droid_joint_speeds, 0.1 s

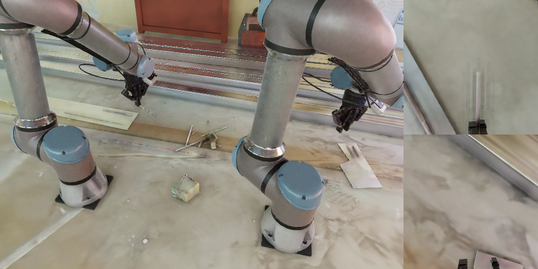R joints 50 -84 123 -129 -90 109, 429 -516 81, -1 0 -100, 52 -85 0, 25. L joints 73 -80 126 -136 -90 107, 467 329 38, 0 0 -100, 84 -55 0, 4. Camera -533 -204 795, 74 18 -65, 23 -97 0

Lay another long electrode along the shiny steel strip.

[0.00, 0.00, 0.00, 0.00, 0.00, 0.00, 0.72, 0.64, -0.06, 0.10, -0.04, 0.00, -0.16, 1.00]
